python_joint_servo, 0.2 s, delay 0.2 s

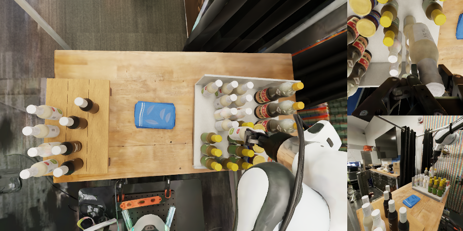R joints -7 -17 -28 -118 0 117 -30, 444 -310 371, 26 -3 -97, 8 100 -1, 30. Camera 452 7 912, 8 -14 -99, -2 -99 14
arm.servo_j([-0.119, -0.296, -0.487, -2.063, 0.005, 2.046, -0.531])
arm.gripper.move(0.030)

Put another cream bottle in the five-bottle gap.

arm.servo_j([-0.133, -0.310, -0.544, -2.225, 0.021, 2.181, -0.635])
arm.gripper.move(0.000)
